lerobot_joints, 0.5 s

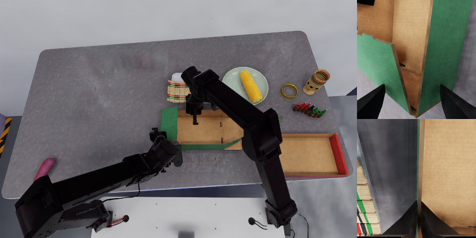R joints 32 132 114 -62 -11 125, 398 -20 57, 2 25 -97, -100 4 -1, 2. L joints -55 84 41 -11 -30 45, 266 83 75, 68 -13 -72, -73 -7 -68, 58. Camera 0 -14 878, 41 4 -91, -2 -100 -5
{"right_j1.pos": 32.0, "right_j2.pos": 132.2, "right_j3.pos": 113.7, "right_j4.pos": -61.9, "right_j5.pos": -10.6, "right_j6.pos": 124.6, "right_grip.pos": 3, "left_j1.pos": -54.6, "left_j2.pos": 83.6, "left_j3.pos": 40.6, "left_j4.pos": -11.1, "left_j5.pos": -30.3, "left_j6.pos": 44.6, "left_grip.pos": 66}

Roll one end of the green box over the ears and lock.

{"right_j1.pos": 32.1, "right_j2.pos": 132.7, "right_j3.pos": 114.5, "right_j4.pos": -62.1, "right_j5.pos": -11.4, "right_j6.pos": 124.7, "right_grip.pos": 0, "left_j1.pos": -46.5, "left_j2.pos": 87.2, "left_j3.pos": 52.4, "left_j4.pos": -29.5, "left_j5.pos": -11.1, "left_j6.pos": 60.4, "left_grip.pos": 74}
